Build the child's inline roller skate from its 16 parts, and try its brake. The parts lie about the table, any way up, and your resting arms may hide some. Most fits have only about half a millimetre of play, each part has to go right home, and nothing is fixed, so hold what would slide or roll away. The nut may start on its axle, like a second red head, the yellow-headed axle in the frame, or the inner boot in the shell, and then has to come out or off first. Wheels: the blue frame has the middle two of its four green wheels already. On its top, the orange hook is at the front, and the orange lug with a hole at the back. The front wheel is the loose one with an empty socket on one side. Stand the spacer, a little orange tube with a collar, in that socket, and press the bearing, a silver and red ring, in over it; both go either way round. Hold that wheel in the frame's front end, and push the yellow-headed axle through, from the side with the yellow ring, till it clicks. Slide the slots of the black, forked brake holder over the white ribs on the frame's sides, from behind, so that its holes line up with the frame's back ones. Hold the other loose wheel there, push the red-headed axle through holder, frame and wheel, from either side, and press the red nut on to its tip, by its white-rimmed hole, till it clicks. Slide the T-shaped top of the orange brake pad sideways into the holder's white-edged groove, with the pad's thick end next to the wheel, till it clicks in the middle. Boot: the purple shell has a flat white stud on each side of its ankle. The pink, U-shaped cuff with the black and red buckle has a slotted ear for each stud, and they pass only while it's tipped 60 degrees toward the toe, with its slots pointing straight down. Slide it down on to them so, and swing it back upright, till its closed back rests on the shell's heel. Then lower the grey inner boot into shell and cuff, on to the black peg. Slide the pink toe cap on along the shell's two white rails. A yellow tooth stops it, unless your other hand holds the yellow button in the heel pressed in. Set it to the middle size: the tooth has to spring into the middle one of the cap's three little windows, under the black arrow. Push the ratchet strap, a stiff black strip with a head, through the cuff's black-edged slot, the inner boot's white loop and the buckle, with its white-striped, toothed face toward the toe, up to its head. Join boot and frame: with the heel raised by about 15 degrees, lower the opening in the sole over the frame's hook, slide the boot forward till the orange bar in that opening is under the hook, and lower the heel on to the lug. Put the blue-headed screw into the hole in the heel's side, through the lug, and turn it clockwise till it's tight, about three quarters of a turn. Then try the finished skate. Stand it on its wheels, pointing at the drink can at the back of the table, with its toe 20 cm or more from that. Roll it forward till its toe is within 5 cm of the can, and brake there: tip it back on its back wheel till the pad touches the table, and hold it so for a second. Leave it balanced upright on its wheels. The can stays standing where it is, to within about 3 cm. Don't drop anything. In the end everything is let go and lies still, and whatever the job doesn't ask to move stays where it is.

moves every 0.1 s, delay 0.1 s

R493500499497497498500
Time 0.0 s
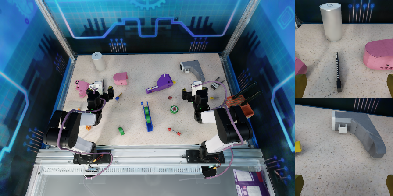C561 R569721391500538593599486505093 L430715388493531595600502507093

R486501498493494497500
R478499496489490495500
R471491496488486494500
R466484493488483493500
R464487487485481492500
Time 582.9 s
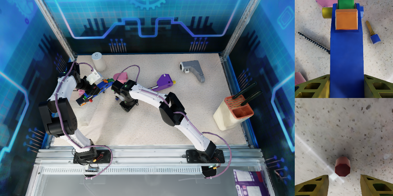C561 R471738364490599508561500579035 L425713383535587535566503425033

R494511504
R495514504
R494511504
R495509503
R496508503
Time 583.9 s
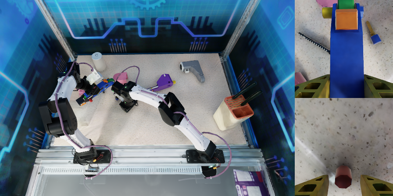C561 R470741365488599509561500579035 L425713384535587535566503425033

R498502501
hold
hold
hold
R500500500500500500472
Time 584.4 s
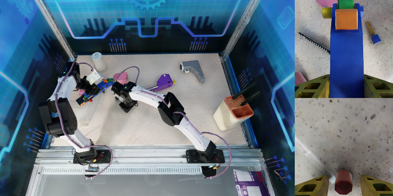C561 R469742366488599509561500579035 L425713384535587535566503425033

R501500500500500500472
R501492500500500500485
R501484499500500500491
R501477499500500500491
R500470500500500500491
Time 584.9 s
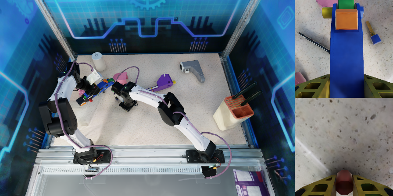C561 R469742366488599509561500579016 L425713384535587535566503425033

R499473501
R501480499
R504491497
R505495496
R503495498
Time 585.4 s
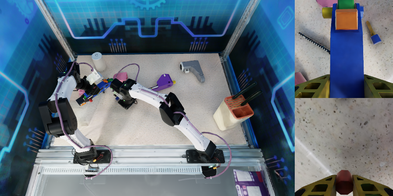C561 R468736366487599510561500579016 L425713384535587535566503425033

R502494498
R501494499
R501495500
R500497500
R500498500
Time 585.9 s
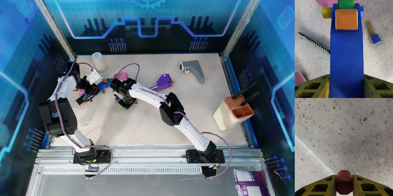C561 R469735366488599509561500580016 L425713384535587535566503425033

R499498500
R499498500
R499498501
R499498500
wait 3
R507497500497503501490
R515495500494506501490
R526492500490510502490
R534488498486513503490
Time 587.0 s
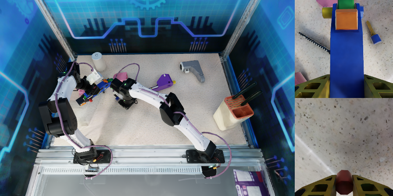C561 R470735365489599507561501579016 L425713384535587535566503425033

R542479500483516504490 L512502494500504500490
R542470501483518506490 L524504488501509500490
R539468497483517507490 L536506481501514500490
R536472492483516506490 L543508474501517500490
R530478490484514505490 L538505472502515500490
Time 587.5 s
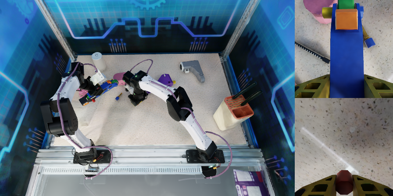C561 R484732368486599492574516566016 L432715382537587532560503420033

R528480489485513504490 L538500473504515500490
R528481489485513504490 L538498475505516499490
R530479489485513504490 L541500474505517499490
R522480490488510504490 L529500479503513499490
R521479491489510504490 L529501477503513499490
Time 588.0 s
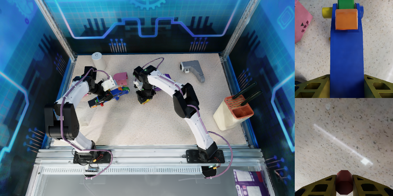C561 R494729368481596479581527551016 L447718375542587525543505410033

R522479489488510504490 L532501476503514499490
R526479489486511504490 L538503472503516498490
R522480490488510503490 L531502475503513498490
R521481490489509503490 L529501476503512498490
R519481488489509503490 L531501476504513498490
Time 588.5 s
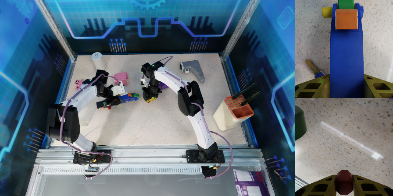C561 R501726369476593471585534540016 L460720369546587518528506404033

R521480487489509503490 L537501474504516498490
R517481488491508503490 L529501477503513498490
R516482489491508502490 L527501478503512499490
R514483489492507502490 L528503477503513499490
R514483488491507502490 L535505474503515499490
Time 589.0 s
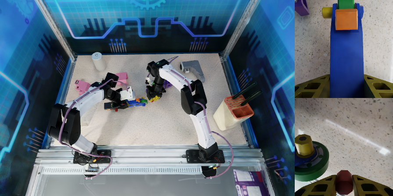C561 R505724368473590466587538532016 L472721363549586513512509401033

R513484489492506502490 L527505477502512499490
R511484489493505502490 L525507478501512499490
R508485489495504502490 L526510478501512500490
R506486489496504502490 L533512475501515500490
R505486489496503502490 L527512478500512500490
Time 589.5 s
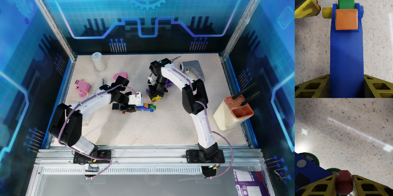C561 R508724368471588463587540527016 L485721356552585508495512401033

R505486490496503501490 L527511481500512500490
R504487493497503501490 L529508483502512500490
R503493495498502500490 L537507481503515500490
R502498496 L530503486503513499490
R501501498 L530501488504512498490
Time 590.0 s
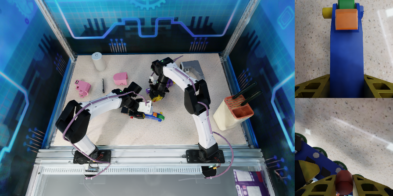C561 R509720366469587462587542525016 L498725347551586497477511403033

R500502499 L531502488504513498490
L534503487504513498490
L536504484505515497490
R500502501 L532504487507514497490
L524503495510511495490
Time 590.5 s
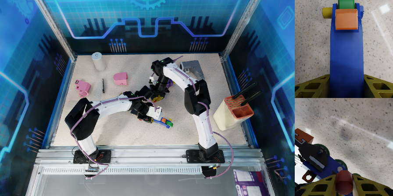C561 R509720365469587461588542524016 L510727341551586492462514409033

L518503501513508494490
L512502507515505493490
L507505508516504492490
L503508506516503493490
L503505506517503492490
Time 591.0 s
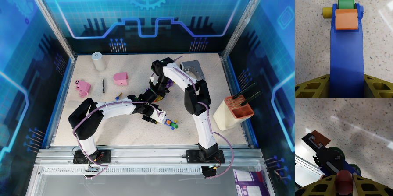C561 R509720365469587461588542524016 L516729342555583498456527414033

L506498508519504490490
L507493510520504488490
L504493511521503489490
L503494511521502489490
L503493511521502489490
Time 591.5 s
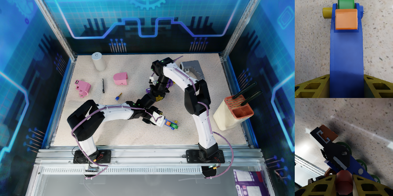C561 R509720365469587461588542524016 L518732344564576510456546423033

L503493510520501489490
L502492510520501489490
L501492509520501490490
L499493506520501490490
L498494504519500490490
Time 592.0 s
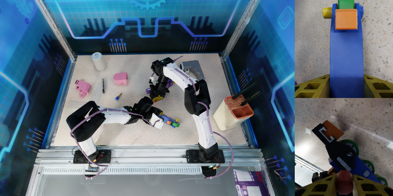C561 R509720365469587461588542524016 L520731346571567520459563434033

L496495501519499490490
L495495500518498490490
L495496500516498491490
L495496500514498492490
L496496502512498493490
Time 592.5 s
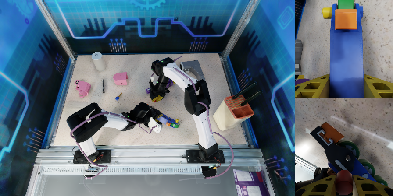C561 R509720365469587461588542524016 L519731345577556529465577446033

L497498503510498494490
L497499503508497495490
L496501503507497496490
L496501502506497497490
L495501502505498497490
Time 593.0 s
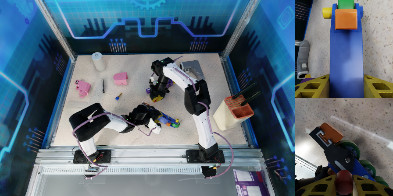C561 R509720365469587461588542524016 L520731346580551533468581452033

L495501501504498498490
L494502500503498498490
L494502500503498499490
L494502500503498499490
L495502501503498499490
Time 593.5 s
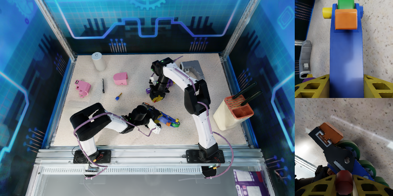C561 R509720365469587461588542524016 L520731346580549534469583453033

L496502501
L498501501
L498501500
L499501500
hold
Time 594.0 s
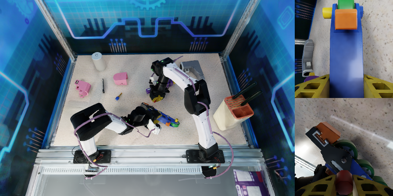C561 R509720365469587461588542524016 L519731346581547536471584455033

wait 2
R499502499
R498505497
R497508496500501501490
R498511494
R498512492
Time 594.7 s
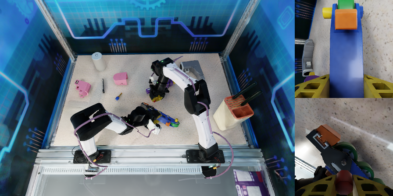C561 R509721366469587462588542524016 L519731346580547536471584455033

R497508492
R496504494
R496503492501501502490
R495503490
R496501490
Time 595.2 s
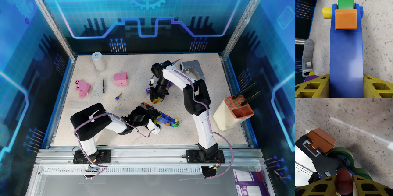C561 R509726365469587462588541523016 L519731346580547536471584455033

R495495493
R495491495502500503490
R497490494
R497490493
R497490493
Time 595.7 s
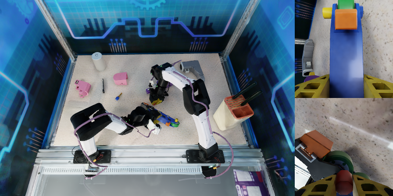C561 R508728365469587462588541523016 L519731346580547536471584455033

R497490494
R497490497
R498493498
R499498499
hold
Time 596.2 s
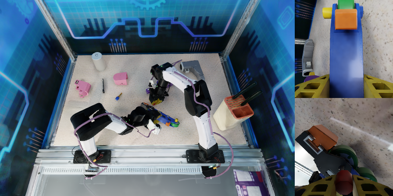C561 R508725363468587463588542523016 L519731346580547536471584455033

hold
hold
hold
R499503499
R498505497
R498507497
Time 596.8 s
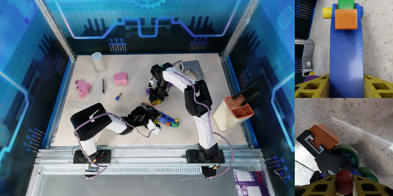C561 R508726363467587463587543523016 L519731346580547536471584455033

R497506496
R497505498
R498505497
R499505498
R500505498
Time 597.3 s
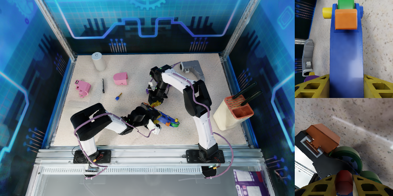C561 R506728361467586462587544522016 L519731346580547536471584455033

R500504499
R501502500
R501501501
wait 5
R501501501
hold
hold
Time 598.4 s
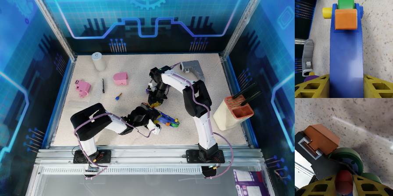C561 R506729361467586462587544522016 L519731346580547536471584455033

hold
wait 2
R500503500
R500505499
R499506498
R499508497
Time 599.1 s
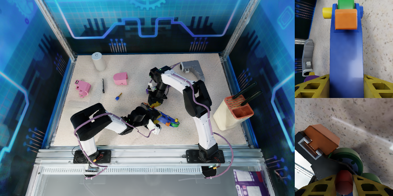C561 R506729361467587463587543523016 L519731346580547536471584455033

R498510496
R498511495
R497513495
R497515494
R497515494
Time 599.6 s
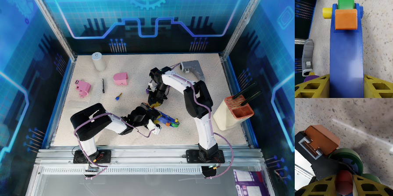C561 R506729361466587465587543523016 L519731346580547536471584455033

R497515494
R497515494498499498490
R497514494498499498490
R497515494498499498490
R498514494497499498490
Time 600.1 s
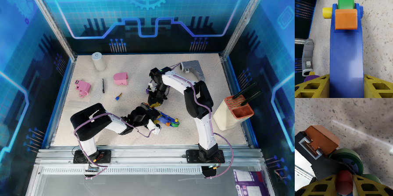C561 R506729361466587466587543523016 L519731346580547536471584455033

R498514494497499498490
R497514494497499499490
R498514494497499499490
R498514494497499499490
R498514494497499498490
R498514494497499498490
R498514494497499498490
R498514494497498498490
R498514494497498499490
R498514494497498499490
R498514494497499498490
R499512495497499498490
R499509497497499498490
R500507498497498498490
R501505499497498498490
R502502500497499498490
R502500502497499499490
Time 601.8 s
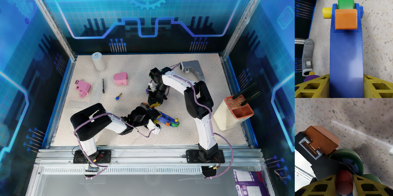C561 R506729361466588466587543523016 L519731346580547536471584455033

R503498503496499499490
R503495504496499499490
R503496504496499499490
R503497504
R503497504
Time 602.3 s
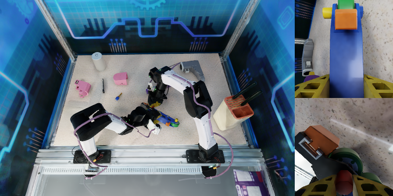C561 R506728361468588465588542523016 L519731346580547536471584455033

R503498503
R503498503
R502498503
R501498502
hold
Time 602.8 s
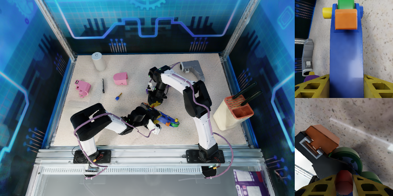C561 R506728361469588464588541524016 L519731346580547536471584455033

hold
hold
hold
R499501498
R499501498
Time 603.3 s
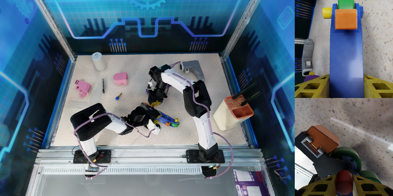C561 R506727362468587463588542524016 L519731346580547536471584455033

R500501499
hold
R499503498 L500502500
R499505497 L500503500
R498506496 L500504500
R498508496 L500505500
R497509495 L500505500
R497510495 L500505500
R497511496 L500505500
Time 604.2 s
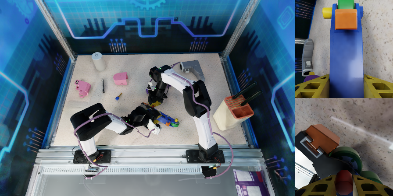C561 R506728361468587462588543523016 L519731346580547536471584455033

R497512496 L500505500
R497512496 L500504500
R496512495 L500504499
R496513494 L500504499
R495515494 L500505499
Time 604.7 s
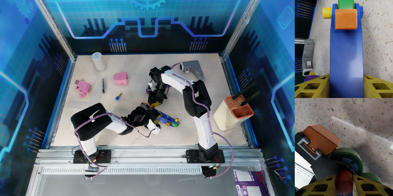C561 R506729361467586462587543522016 L519731346580547537471584455033

R495515494 L500505499
R496515494 L499505499
R496515494 L499505499
R496515493 L499505499
R496515493 L499505499
R496515493 L500505499
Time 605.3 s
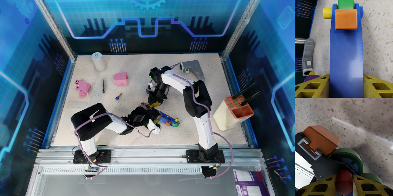C561 R506729361466586463587543522016 L519731346580547537472585455033

R496515494 L500505499
R496515493 L500505499
R496515493 L499505499
R496515493 L499505499
R496515493 L499505499
R496515493 L500505498
R496515494 L500505498
R496514493 L500505498
R496515493 L499505499
R496515493 L499505499
R496515493 L499505500
R496515493 L499505499
R496514494 L499505499
R496513494 L499505498
R497511495 L499505499
R498509497 L499505499
R498507497 L499505499
R499505498 L500505498
R499503499 L500505498
R499503499501499499520 L499503499
R499503499501499499520 L499502499
R499503499501499499516 L499502499
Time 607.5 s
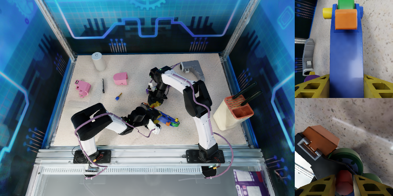C561 R506729361466586463587543522026 L519731346580547537472585455033

R499503499 L499502498
R502495503 L499502499
R505487508 L499502499
R504487508 L499502499
R506484508 L500502498
R510485506 L500502498
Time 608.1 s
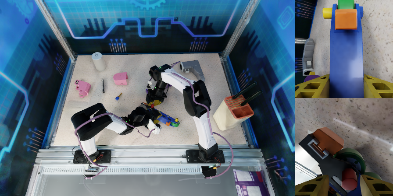C561 R505726362466587463587544523035 L519731346580547537472585455033

R511485506 L499502499
R511487506 L499502499
R510489504 L499502499
R509491503499499497500 L500502498
R509491503
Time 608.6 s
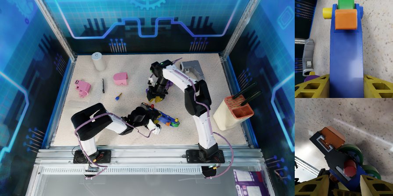C561 R506721365466586463587544523035 L519731346580547537471585455033

R509492504
R510491504
R509493503
R509495502
R508498500
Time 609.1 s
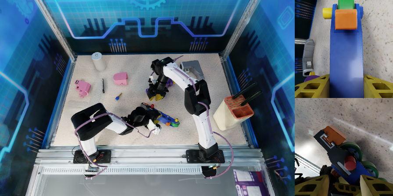C561 R507718366466586463587544523035 L519732346580547537471585455033

R507499501
R506499502
R506499502
R505499502
R504500501
